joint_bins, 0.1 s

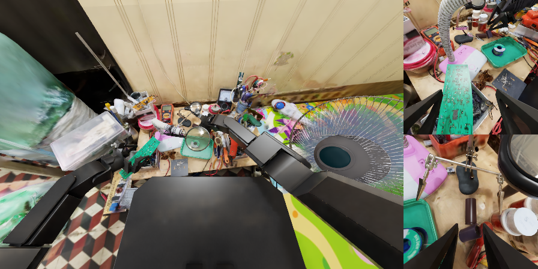R joints -31 7 46 -60 -13 23 34, 611 32 74, 43 51 -75, 86 -49 15, 37. L joints -25 -40 6 100 31 -33 -19, 407 309 149, 66 -48 -57, -59 -81 0, 85. Torso joints 327. Base. Camera 217 23 646, 50 0 -87, 0 -100 0

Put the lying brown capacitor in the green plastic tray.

125 126 131 133 130 130 129 95 128 128 128 128 128 128 128 220 128 128 128 128
